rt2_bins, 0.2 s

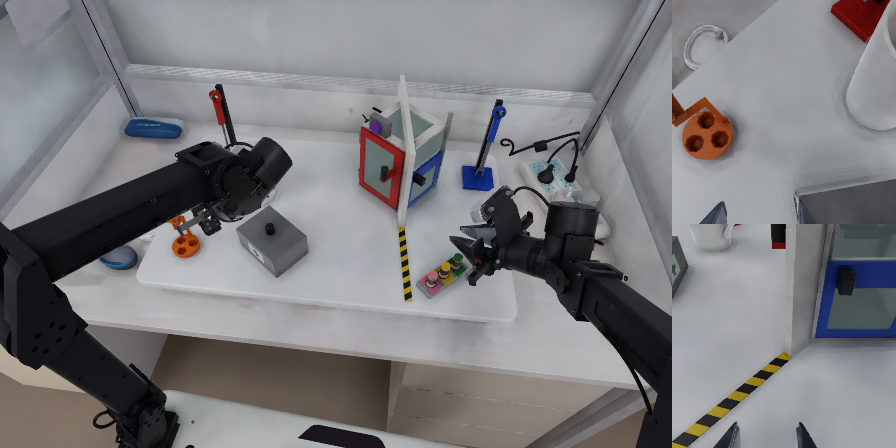R 367 -156 111, 52 73 -43, 81 -58 0, 28. L 337 265 136, 44 49 -75, 75 -67 0, 33. Camera -110 -37 710, 61 13 -78, 18 -98 -2

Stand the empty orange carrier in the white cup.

0 128 128 128 128 128 128 174 127 140 132 130 127 155 156
